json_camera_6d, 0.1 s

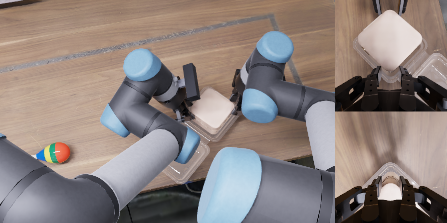R 188 -20 1171, -16 42 89, 9 91 -41, 32. L 57 -5 1171, 41 34 85, 11 90 -42, 32. Camera 1138, 0 -42 -91
{"right": {"position": [0.188, -0.020, 1.171], "rotation": [0.982, -0.014, 0.186, 0.091, 0.907, -0.411], "gripper": 0.032}, "left": {"position": [0.057, -0.005, 1.171], "rotation": [0.906, -0.261, -0.333, 0.106, 0.902, -0.419], "gripper": 0.032}}

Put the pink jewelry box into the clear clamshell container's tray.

{"right": {"position": [0.184, -0.015, 1.177], "rotation": [0.980, -0.010, 0.197, 0.093, 0.905, -0.414], "gripper": 0.032}, "left": {"position": [0.060, -0.003, 1.174], "rotation": [0.903, -0.258, -0.345, 0.099, 0.904, -0.417], "gripper": 0.032}}
